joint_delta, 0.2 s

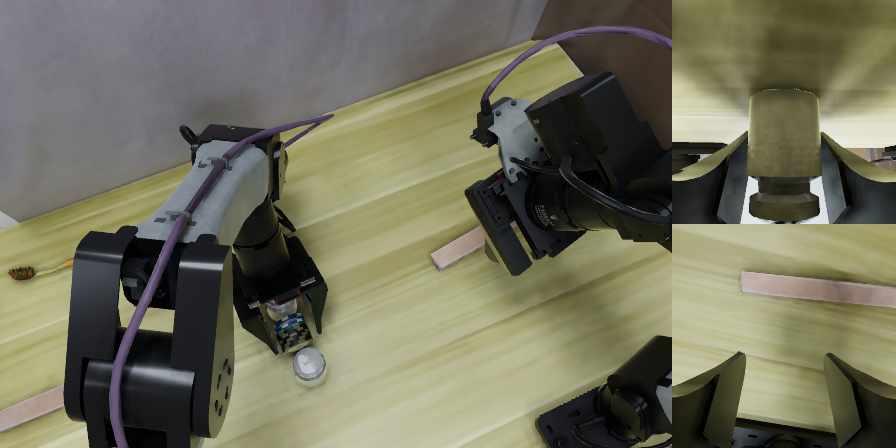R joints 13 59 45 -47 1 0, 218 -212 122, 47 10 -88, 21 -98 1, 64. L joints -30 131 96 -76 12 -29, 242 56 22, -42 0 -91, 2 -100 -1, 53. Camera 56 80 702, 40 -18 -90, -41 -91 0

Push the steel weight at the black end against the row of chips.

R500500500500500500499 L498480516466498497501
